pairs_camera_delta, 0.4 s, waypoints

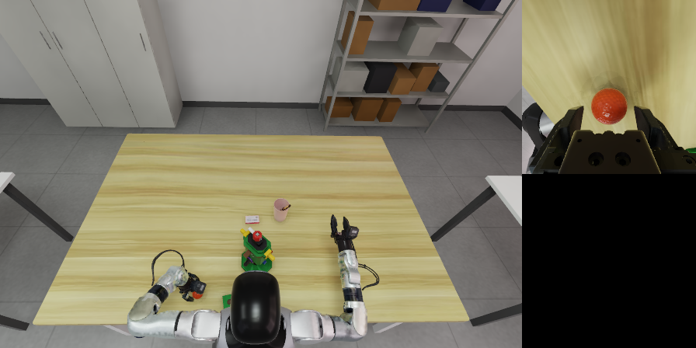R 304 173 984, -1 -81 58, -93 -20 -30, 47. L -261 471 1007, 23 68 70, 24 -74 63, 57. Camera 1116, 3 -65 -76

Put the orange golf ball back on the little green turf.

R: position x=+0 y=+0 z=+0 rotation rx=-0.1 ry=+0.0 rz=+0.0 grip=+1 | L: position x=+3 y=+8 z=+8 rotation rx=+0.1 ry=+0.1 rz=+0.1 grip=-40
